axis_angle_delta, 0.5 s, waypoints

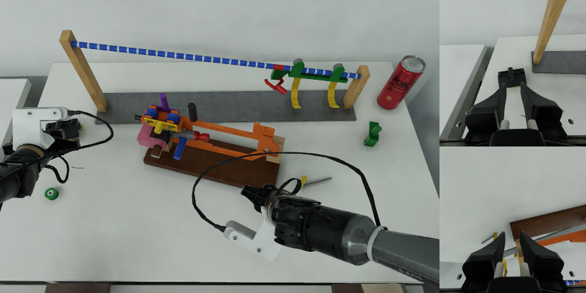R 235 -106 76, 48 0 -88, 37 91 20, 26. L 384 385 83, 78 16 -61, 12 -99 -10, 25. Camera -4 -7 705, 50 2 -87, 1 -100 -1

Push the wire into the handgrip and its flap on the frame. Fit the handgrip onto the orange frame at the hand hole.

right position: 2.4 -5.3 1.8; rotation: -0.74 -0.56 -0.36 20.7; gripper: 2.7
left position: 0.4 0.4 0.2; rotation: -0.69 -0.06 0.72 8.1; gripper: 2.6
